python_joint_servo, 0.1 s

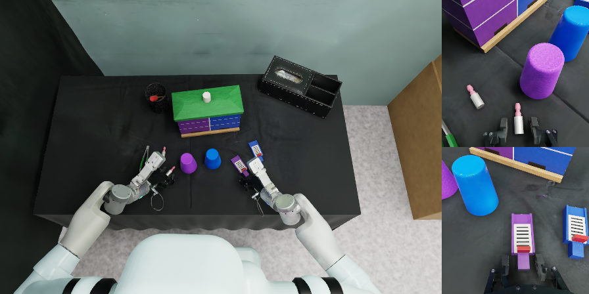R joints -8 44 -27 -113 32 31 -1, 394 -135 19, 63 43 -64, 56 -83 0, 39. L joints 0 47 28 -107 -32 35 -10, 402 164 22, 55 -46 -70, -64 -77 0, 35. Camera 46 -43 1177, 37 0 -93, 0 -100 -1
right.servo_j([-0.138, 0.762, -0.473, -1.974, 0.554, 0.548, -0.019])
right.gripper.move(0.039)
left.servo_j([-0.004, 0.815, 0.497, -1.876, -0.558, 0.616, -0.176])
left.gripper.move(0.035)

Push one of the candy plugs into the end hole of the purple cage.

right.servo_j([-0.135, 0.758, -0.481, -1.958, 0.548, 0.538, -0.014])
right.gripper.move(0.038)
left.gripper.move(0.034)
